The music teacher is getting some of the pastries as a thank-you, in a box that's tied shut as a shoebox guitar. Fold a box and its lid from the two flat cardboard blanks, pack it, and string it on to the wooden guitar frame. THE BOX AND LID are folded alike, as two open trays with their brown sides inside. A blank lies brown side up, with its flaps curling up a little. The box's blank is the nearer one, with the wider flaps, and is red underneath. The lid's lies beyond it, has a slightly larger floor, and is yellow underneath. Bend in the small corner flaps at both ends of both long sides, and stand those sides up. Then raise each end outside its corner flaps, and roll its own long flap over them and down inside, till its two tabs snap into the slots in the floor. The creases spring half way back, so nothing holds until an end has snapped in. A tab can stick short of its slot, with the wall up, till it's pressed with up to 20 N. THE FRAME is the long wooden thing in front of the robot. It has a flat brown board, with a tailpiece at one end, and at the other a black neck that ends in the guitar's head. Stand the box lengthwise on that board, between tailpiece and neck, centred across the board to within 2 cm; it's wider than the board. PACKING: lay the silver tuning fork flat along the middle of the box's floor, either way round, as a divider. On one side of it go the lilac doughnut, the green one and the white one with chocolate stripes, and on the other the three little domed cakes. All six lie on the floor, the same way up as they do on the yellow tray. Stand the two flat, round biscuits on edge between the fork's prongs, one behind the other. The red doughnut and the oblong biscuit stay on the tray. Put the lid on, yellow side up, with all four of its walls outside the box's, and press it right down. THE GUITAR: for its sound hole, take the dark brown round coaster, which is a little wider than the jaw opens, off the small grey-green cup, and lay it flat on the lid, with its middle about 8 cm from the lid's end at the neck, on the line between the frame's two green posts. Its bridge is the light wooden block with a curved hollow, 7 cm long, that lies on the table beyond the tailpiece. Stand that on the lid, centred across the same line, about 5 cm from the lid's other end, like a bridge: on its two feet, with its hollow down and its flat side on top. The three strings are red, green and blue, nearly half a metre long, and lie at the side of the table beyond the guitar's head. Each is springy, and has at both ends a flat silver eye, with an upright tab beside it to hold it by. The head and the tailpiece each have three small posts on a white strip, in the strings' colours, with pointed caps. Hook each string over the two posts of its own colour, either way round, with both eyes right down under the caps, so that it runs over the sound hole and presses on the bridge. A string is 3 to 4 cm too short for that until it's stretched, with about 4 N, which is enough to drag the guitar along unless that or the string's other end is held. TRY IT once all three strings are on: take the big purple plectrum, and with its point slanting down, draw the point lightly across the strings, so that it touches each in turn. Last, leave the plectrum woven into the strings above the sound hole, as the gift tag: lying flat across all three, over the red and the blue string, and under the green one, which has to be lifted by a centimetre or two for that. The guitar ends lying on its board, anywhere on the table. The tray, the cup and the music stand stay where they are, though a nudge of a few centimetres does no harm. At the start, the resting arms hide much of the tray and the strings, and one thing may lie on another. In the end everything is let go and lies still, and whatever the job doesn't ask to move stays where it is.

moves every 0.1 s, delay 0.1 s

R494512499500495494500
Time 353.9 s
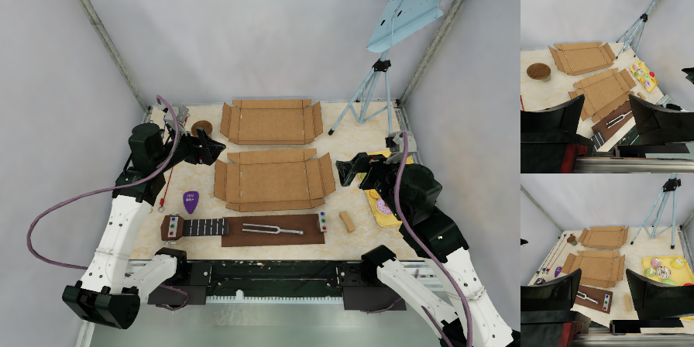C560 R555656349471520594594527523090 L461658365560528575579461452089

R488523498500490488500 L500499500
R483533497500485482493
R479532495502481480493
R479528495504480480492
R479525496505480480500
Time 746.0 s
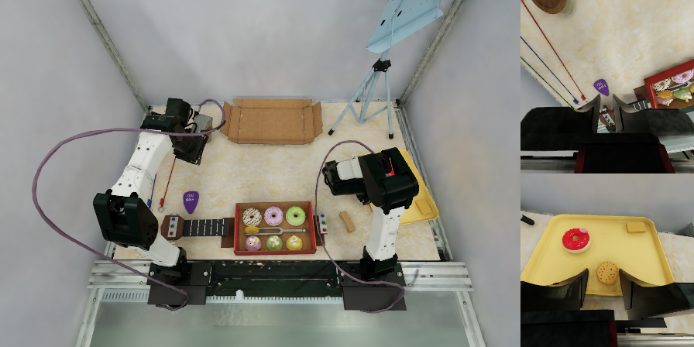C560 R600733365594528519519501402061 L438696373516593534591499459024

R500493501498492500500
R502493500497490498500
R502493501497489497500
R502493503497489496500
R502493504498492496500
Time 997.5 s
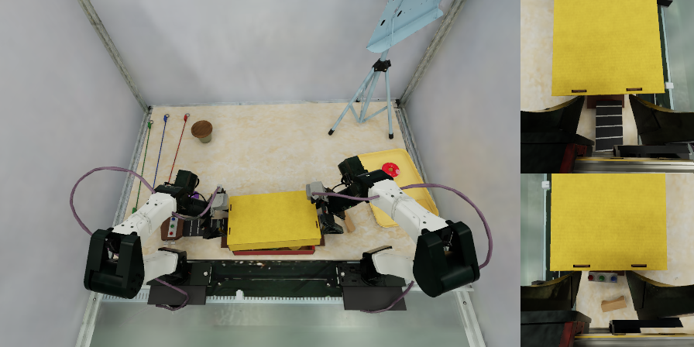C560 R537718329428568488497514599089 L466721328585553493502485401090

R493494501500499505500 L503497503500500496500
R493494500500499505500 L503497502500500496500
R493494500500499505500 L503497502500500496500
R493494500500499505500 L503497502500500496500
R493494500500499505500 L503497502500500496500
R493494500500499505500 L503497502500500496500
R493494500500499505500 L503497502500500496500
R493497499500499507500 L503500503500502501500
R493501498500499508500 L502503503500505505500
R492504497500499510500 L502503502500505505500
R491504499501499511500 L500503501500504505500
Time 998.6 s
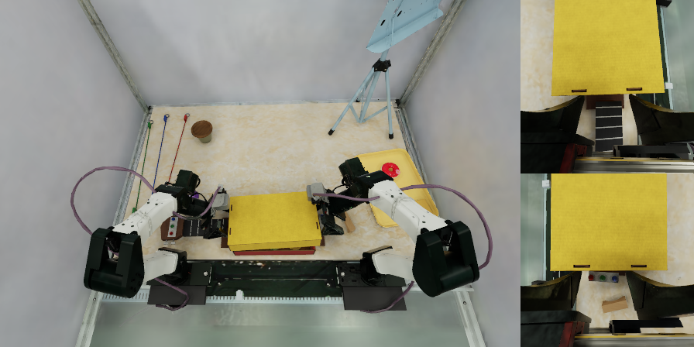C560 R538719328427567487497516599089 L466721328584554492501484401090

R490503500502499512500 L498501499501502503500
R489501502503498513500 L497501498501502503500
R488497504504498512500 L497501498501502503500
R488495502504498511500 L497501498501502502500
R488494501504498510500 L497501499501501502500
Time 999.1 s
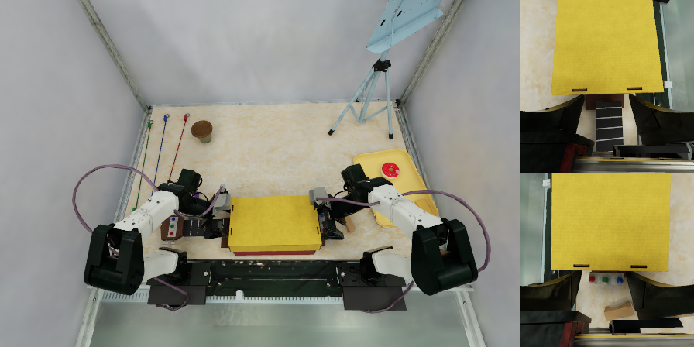C560 R538724326424564487497517598089 L467722328583555490499484401090

R487493499504498510500 L497501499501501502500
R487490498504498510500 L497501499501501502500
R487488499503498510500 L498501499501501502500
R487488499502498509500 L498502499501501503500
R487488500501498509500 L497502499501501503500
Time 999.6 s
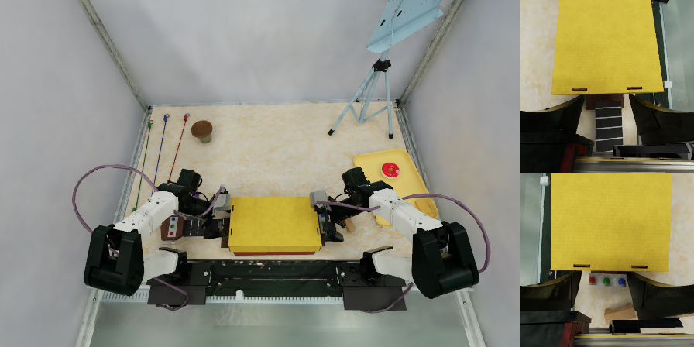C560 R538725325424564488497515599089 L467722327583555490499484401090

R487488500501498509500 L497502499
R487488500501498509500 L497502499
R487488500501498509500 L497502499
R487488500501498509500 L497502499
R487488500501498509500 L498502499
R487488500501498509500 L497502499
R487488500501498509500 L497502499
R487488500501498509500 L498502499
R487488500501498509500 L498502499
R487488500501498509500 L498502499
R487490499504498509500 L498504499502501502500
R487493498506498509500 L498507498505501502500
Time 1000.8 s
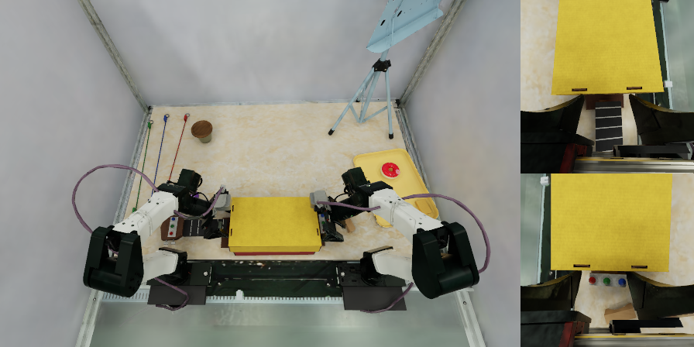C560 R538725325424563488497515599089 L467721327583555491499485401090

R488495498509498509500 L498509497506501502500
R488495499510498508500 L498511497508501501500
R488496500510498507500 L499511497508500501500
R488497500510498507500 L499512498507500501500
R489500501509497506500 L500512499507500501500
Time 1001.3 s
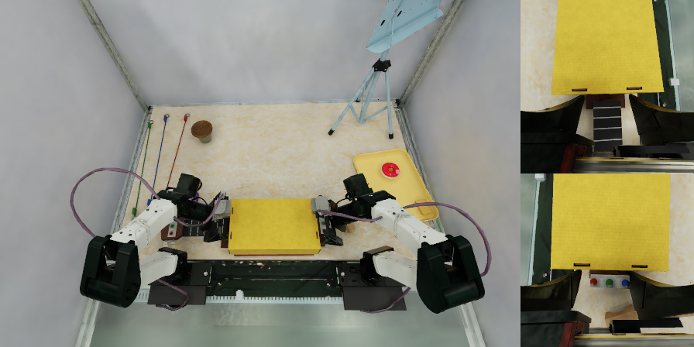C560 R538727324422562493497507600089 L466723326582556494499491400090

R490503503508497505500 L501511501507500501500
R491501504506498504500 L501508501506501500500
R491501506505498504500 L502507503505501500500
R491501507504498504500 L502506504504501499500
R491502508504498504500 L502508505504501499500
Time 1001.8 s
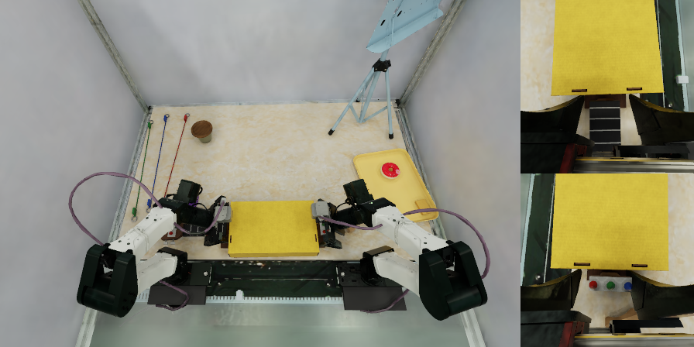C560 R537730323421561496496502600089 L466727325581558497499497400090

R491499508504498504500 L502509506504501499500
R491496508505498504500 L502510507503501499500
R491493508505498504500 L502510507503501499500
R491493508505498504500 L502507507504501499500
R491493508505498504500 L502503507504501498500
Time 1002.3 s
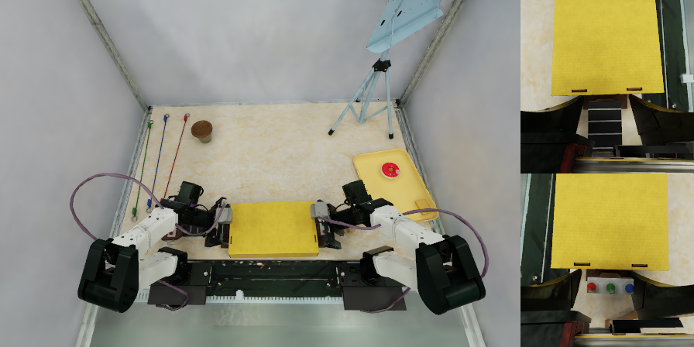C560 R537732323421561495496503600089 L466730325581559497499496400090

R491493508505498504500 L502501507505501498500
R491493508505498504500 L502500507504501498500
R491493507505498504500 L502500507504501499500
R491493507505498504500 L502500507504501499500
R491493507505498504500 L502500507504501498500
R491493507505498504500 L502500507504501498500
R491493507505498504500 L502500507504501498500
R492493507505498504500 L502500507504501498500
R492493507505498504500 L502500507504501498500
R491493507505498504500 L502500507504501498500
R491493507505498504500 L502500507504501498500
R491493507505498504500 L502500507504501499500
R492492507505498504500 L502500507504501498500
R492492507505498504500 L502500507504501498500
R492492507505498504500 L502500507504501498500
R492492507505498504500 L502500507504501498500
R491492507505498504500 L502500507504501498500
R495492508505498504500 L499500506504501498500
R498492508505498504500 L495500506504501499500
R498492508505497504500 L496500506504501499500
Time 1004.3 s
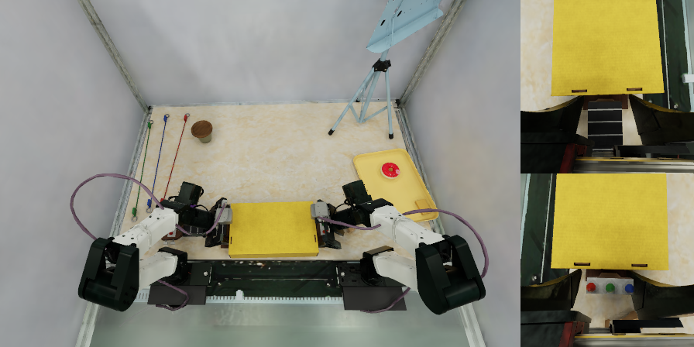C560 R537732323421561496496502600089 L466730325581559498499497400090

R500492508504498504500 L494500504503501499500
R503493508503499503500 L492501503
R503493509503500502500 L491501502
R506494510503500500500 L492502501
R509495510503501499500 L492503500
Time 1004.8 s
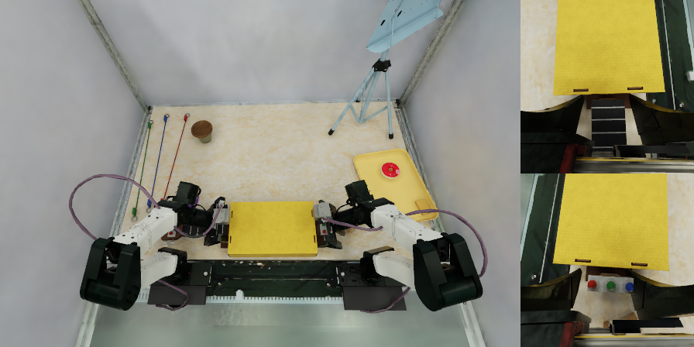C560 R537731323418557494493501600089 L465730326583556499497502400090

R509495511503501498500 L493504500498500502500
R508496510503501497500 L493504500498499503500
R507498510503501496500 L493504499497499503500
R507499511502502495500 L493503500497499503500
R507499512502503495500 L493503500497498503500
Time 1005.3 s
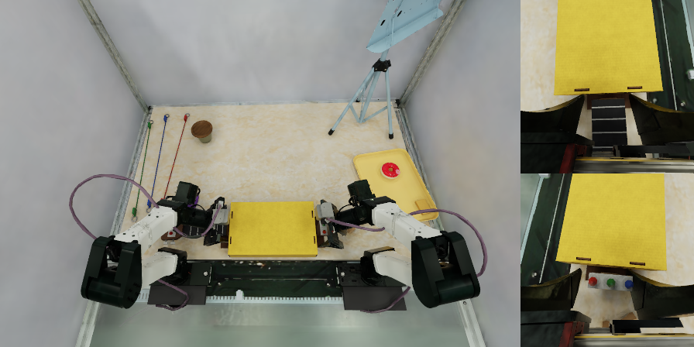C560 R538730323417555493491499600089 L465730326583555498496503400090

R506498511502503495500 L493503500497498503500
R506498511502503495500 L493503499497498503500
R506498511502503495500 L493503500497498503500
R507498512502503495500 L493503499497498503500
R507498512502503495500 L493503500497498503500
R507498512502503495500 L493503499497498503500
R506499511502503495500 L493503500497498503500
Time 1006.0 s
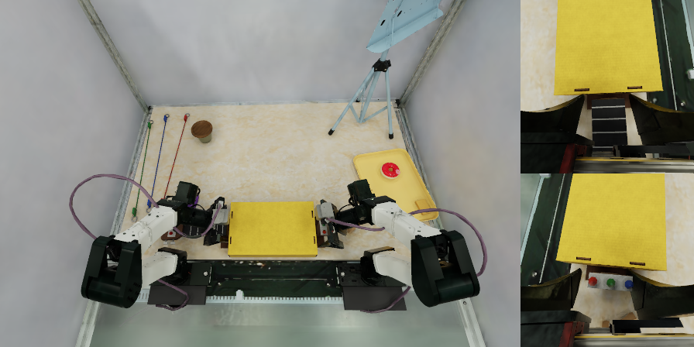C560 R538730323417555493491500600089 L465730326583555498496503400090

R506499511502503495500 L493503500497498503500
R506500510502503495500 L493503500497498503500
R506501510502503495500 L493503499497498503500
R506501510502503495500 L493503499497498503500
R506501510502503495500 L494504499497498503500
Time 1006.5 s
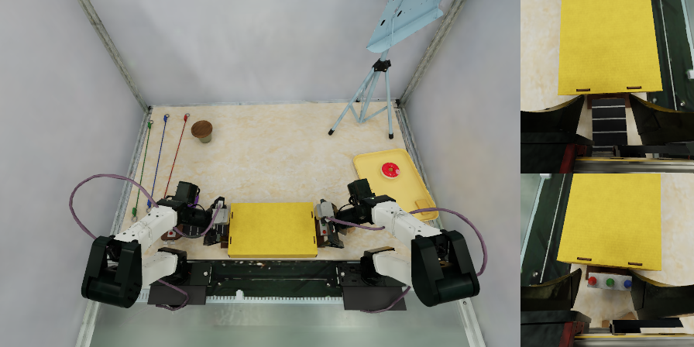C560 R538730323417555492491500600089 L465729326583555498496503400090

R506501509502503495500 L494504499498498504500
R506501509502503495500 L493504499498498504500
R506501508502503496500 L493505499497498504500
R506502508502503496500 L493504499497498504500
R506502508502503496500 L493505499498498504500
R506502507502502496500 L494505499498498504500
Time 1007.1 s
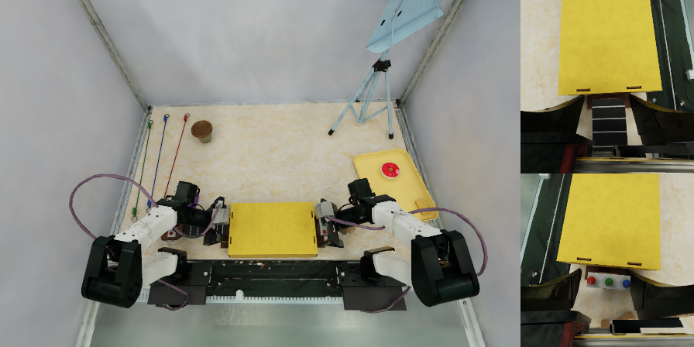C560 R538729324417555493491499600089 L465729326583555498496503400090

R506502507502502496500 L493505499498498504500
R505502507502502496500 L493505499498498504500
R505502506501502496500 L493505499498498504500
R505502506501502495500 L493505499498498504500
R505502506501502496500 L494505499498498504500
R505502506501502496500 L494504500498498503500
R506503506501503495500 L494504500498499503500
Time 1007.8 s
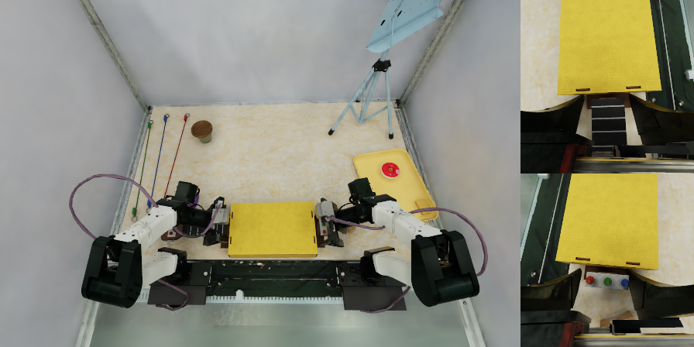C560 R538729324417555493491499600089 L465729326583555498496502400090

R505503505501502495500 L494504500498499503500
R505503505501502495500 L495504500499499503500
R506503506501503495500 L496504500499499503500
R506503506501503495500 L496504500499499503500
R506503506501503495500 L496504500499499503500
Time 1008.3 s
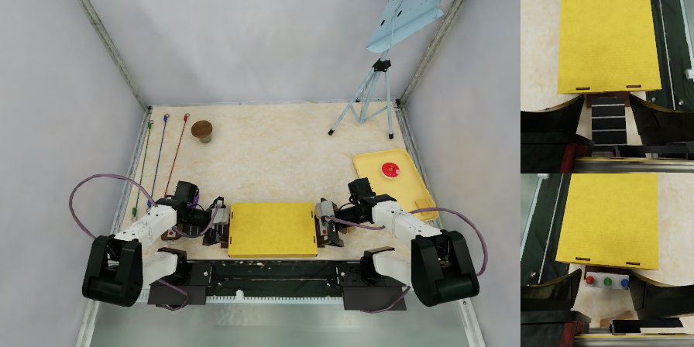C560 R538729324417555493491499600089 L464729326583555498496502400090

R506503506501503495500 L496504500499499503500
R506503506501503495500 L496504500499499503500
R506503506501503495500 L496504500499499503500
R506503506501503496500 L496504500499499503500
R505502505501502496500 L496504500499499503500
R504502504501501497500 L497503501499499503500
R503501503 L497503501
R503502502 L498501501
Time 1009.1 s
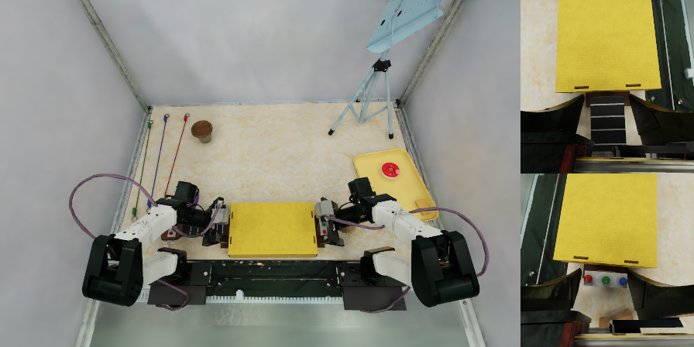C560 R539729325418557495492498600089 L464730326582557498497500400090

R503502501
R503502501
R502489501499502498500 L501487501500498500500
R500477501499503498500 L502474500
R498467501498505498500 L504463499500496500500
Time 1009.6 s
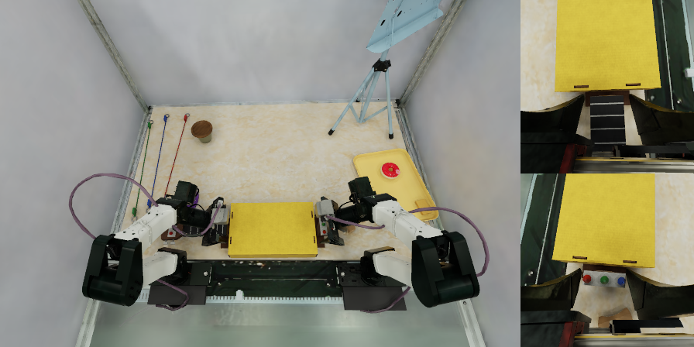C560 R539728326418557496493497600089 L463729326582557498497500400090

R496466498496505498500 L506458496498496500500
R489480492493504498500 L513473491495496500500
R483494490492502497500 L520488489492497501500
R484507491493502497500 L520503491492498501500
R487513498496503497500 L517509498495496501500
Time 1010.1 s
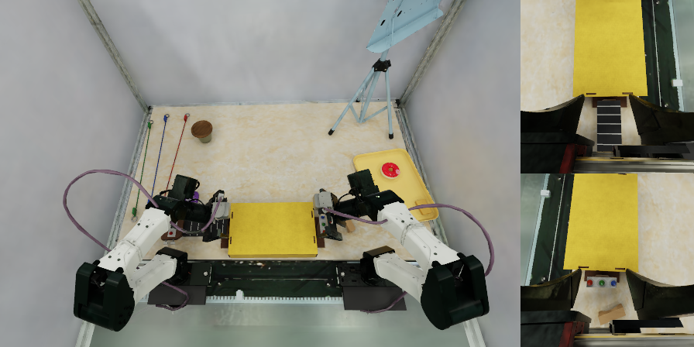C560 R534716326417556498495497600089 L468717325582557500499502400090

R495518502498504498500 L509514503498495500500
R499523501498503498500 L505519503498496500500
R501525499498502498500 L503520502
R501525499498502498500 L503520501
R502520499 L502515500
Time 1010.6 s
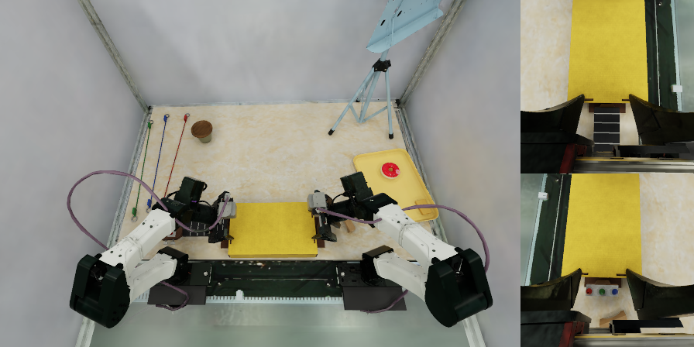C560 R532720326417556498497499600089 L470721326582558500502498400090

R502515499 L502510500
R502511499 L501509498
R502511497 L501509497
R503497496499500497500 L500494496
R504483495498500497500 L499480495
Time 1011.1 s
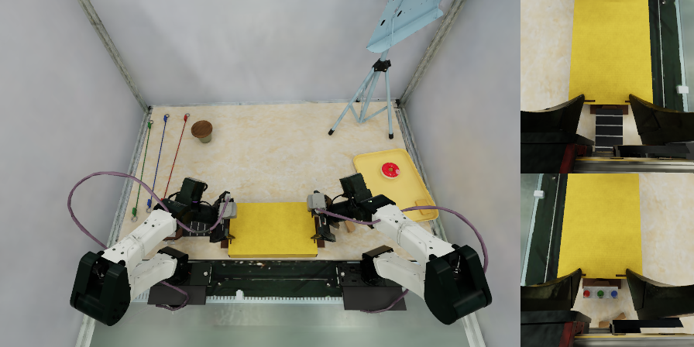C560 R531721327417556499498498600089 L471722327582557502502500400090

R504469495499500497500 L499466495
R503459498 L500455496
R505459495 L499455495
R506464492496500497500 L497459492497500501500
R506480491495500496500 L497475490496500501500
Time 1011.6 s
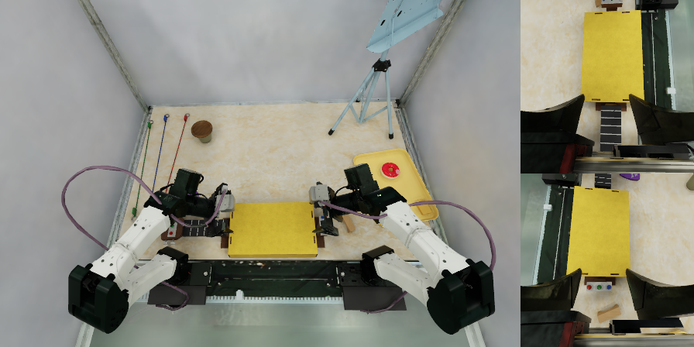C560 R531707328417555501498495600089 L471707328583556503502502400090

R506493492495500496500 L498488491496500501500
R505504492496500497500 L499499492497500501500
R504505495497500497500 L500501494
R503504498 L501500497
R502503499
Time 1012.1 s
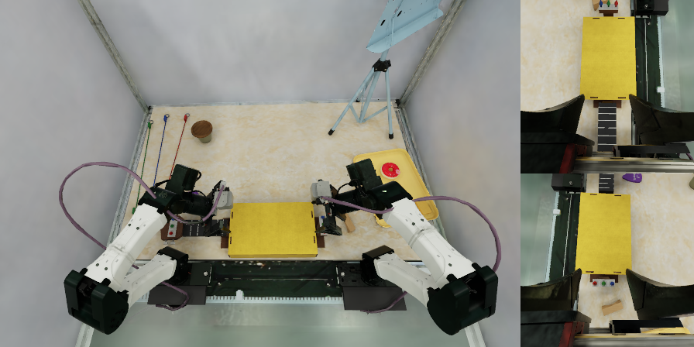C560 R532702326418557498498500600089 L470703326582558501502499400090

R502503500
R502503501
R502503501
R502503501
R502503501
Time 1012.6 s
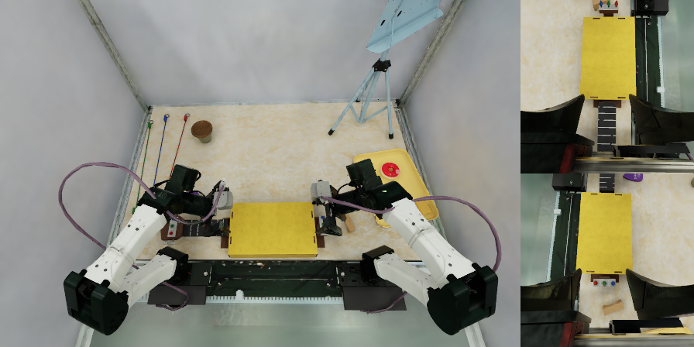C560 R532702326418557498498500600089 L470702326582557501502499400090

R502502501
R502503501
R502503501
R502502501
R502503501
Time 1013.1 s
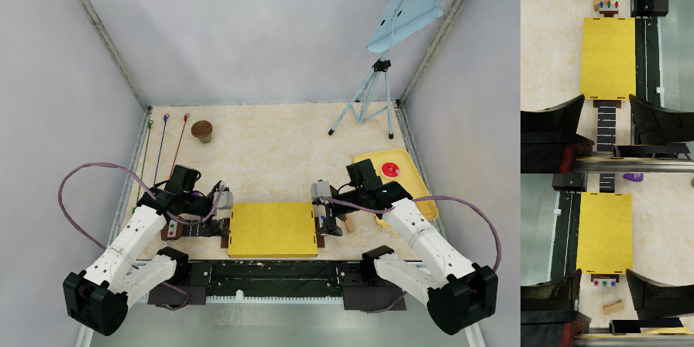C560 R532703326418557498498501600089 L470702326582557502503499400090

R502502501
R501502501
R501502501
R501502501
R502502502
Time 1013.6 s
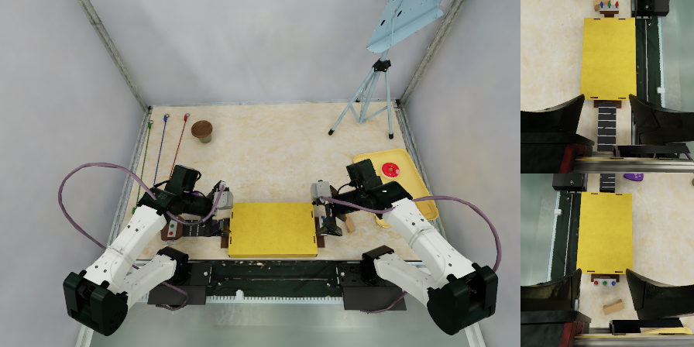C560 R532703325418557498498501600089 L470702326582557502503499400090

R502502502
R502502502
R510503503502498496500 L496501509499496500500
R519504505502496493500 L492502518499492501500
R527505506503495490500 L489503526499489501500
R530506504503493489500 L487503531499487501500
R536509501503490486500 L485502538499484501500
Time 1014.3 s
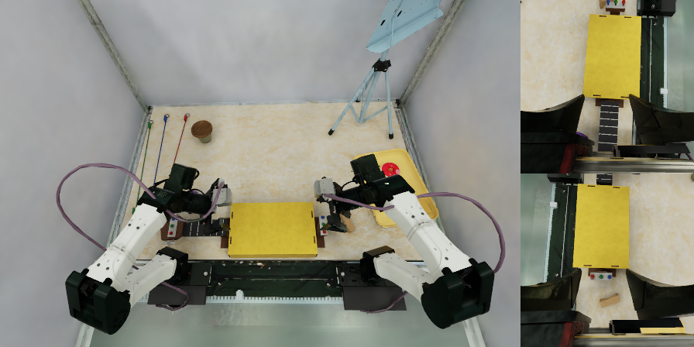C560 R537702328421561498497499600089 L468703329581558506508498400090

R542509500503488484500 L483501544500481501500
R539508499502488485500 L484498543501482501500
R541509497502487484500 L484497546502481501500
R541510495501486484500 L483496549502480501500
R538509495500487485500 L483494547502481501500
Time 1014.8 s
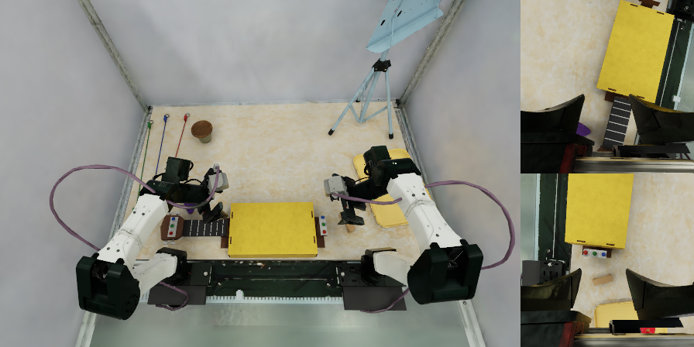C560 R551704333432573496489496599089 L463708341577561519528494404090

R534515495500487484500 L482492551503480501500
R529521494500486484500 L481491554503479501500
R524521494500488485500 L482491551504480501500
R519527494499489486500 L480492553503479502500
R515533494499490486500 L479491554503478502500
